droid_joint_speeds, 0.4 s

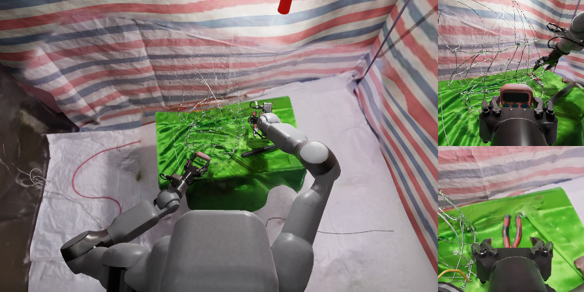R joints 25 62 -100 57 134 -18 20, 729 -250 66, 52 0 -85, -2 -100 -2, 87. L joints 53 -43 24 -112 -50 2 -23, 477 50 130, 81 -47 -35, -44 -88 15, 70. Camera 67 -32 1264, 38 0 -92, 1 -100 0

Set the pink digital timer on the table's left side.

[-0.01, 0.02, 0.00, -0.02, 0.01, 0.00, 0.01, 0.00, 0.04, 0.15, -0.09, 0.00, -0.12, 0.04, -0.06, 0.66]
